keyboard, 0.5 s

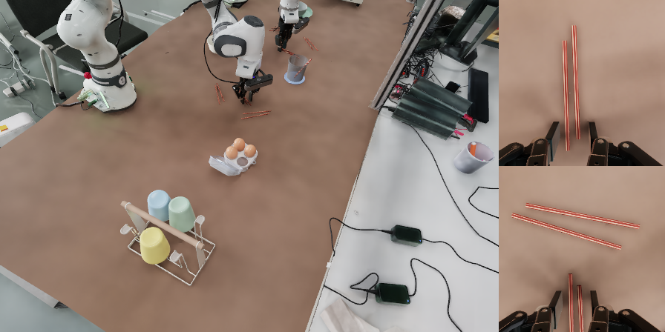R 41 859 960, -1 100 0, -86 -1 -51, 36. L 225 859 1371, 0 100 0, -60 0 -80, 36. Camera 871, 5 82 58, 100 -6 0

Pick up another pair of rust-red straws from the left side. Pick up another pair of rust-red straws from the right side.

-
